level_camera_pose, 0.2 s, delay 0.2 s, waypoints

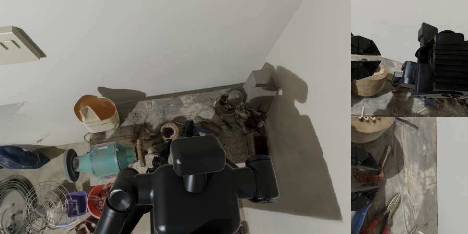R 75 1351 393, 0 76 65, 100 -6 7, 33. L -37 1227 280, 31 30 90, 33 85 -40, 10. Camera 1377, 0 95 33, 100 0 0
R519838348500576565600494507033 L491807320531530590533585460010

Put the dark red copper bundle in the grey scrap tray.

R519840348500576565600493507034 L491807320531530590533586460010
